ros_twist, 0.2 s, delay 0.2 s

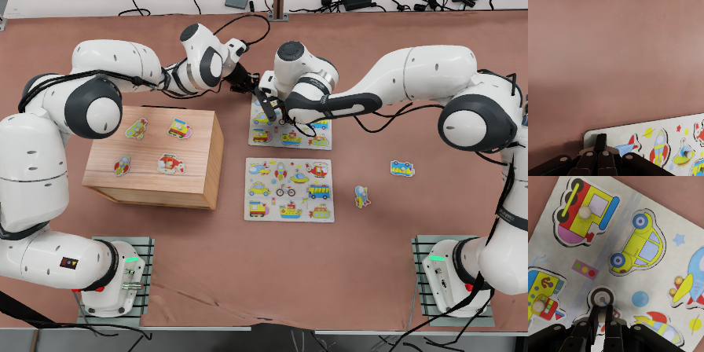R 506 -24 20, -1 0 -100, 92 40 -1, 12. L 615 88 20, -1 -51 -86, -1 -86 51, 0. Camera -52 39 1041, 31 2 -95, 0 -100 -2

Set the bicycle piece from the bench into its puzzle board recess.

right_twist: {linear: {x: 0.001, y: 0.005, z: 0.003}, angular: {x: -0.01, y: 0.03, z: 0.00}}
right_gripper: {position: 0.003}
left_twist: {linear: {x: -0.003, y: 0.000, z: -0.001}, angular: {x: 0.00, y: 0.00, z: 0.00}}
left_gripper: {position: 0.000}
